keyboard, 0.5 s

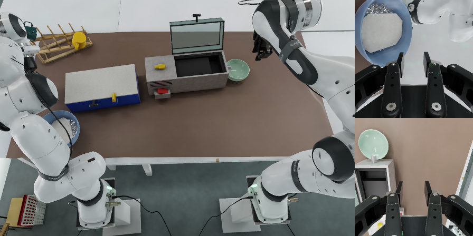R 308 767 655, 1 100 0, 12 0 -99, 37. L -591 931 565, 31 53 -79, 21 -85 -49, 32. Camera 1163, 0 90 44, 100 0 0

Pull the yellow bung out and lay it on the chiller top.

R> w1
